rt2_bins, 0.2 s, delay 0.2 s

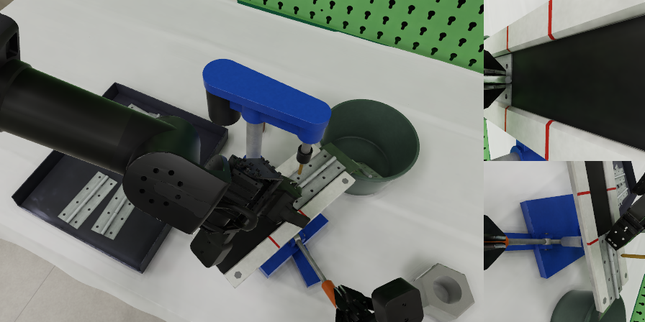R 409 -181 120, 49 59 -64, 76 -65 -1, 0. L 525 -37 170, 60 -24 -76, 37 93 0, 7. Camera 216 -96 772, 46 23 -86, 45 -89 0

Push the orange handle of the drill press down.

0 126 125 113 128 127 128 255 127 128 138 128 128 129 212
